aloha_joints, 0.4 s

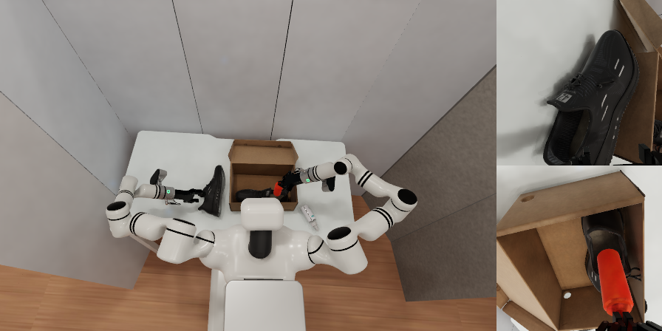R joints 44 61 51 99 -74 53 136, 331 -92 226, 11 60 -79, -98 18 0, 6. L joints -17 -69 -42 -45 -153 72 210, 286 273 126, 19 -76 -63, 26 -58 77, 61. Camera -172 40 1329, 47 1 -88, 5 -100 2
[-0.304, -1.197, -0.742, -0.786, -2.671, 1.261, 3.667, 0.98, 0.767, 1.067, 0.893, 1.722, -1.293, 0.920, 2.371, 0.10]

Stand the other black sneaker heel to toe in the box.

[-0.316, -1.242, -0.735, -0.722, -2.664, 1.279, 3.693, 1.00, 0.755, 1.094, 0.874, 1.704, -1.313, 0.903, 2.354, 0.00]
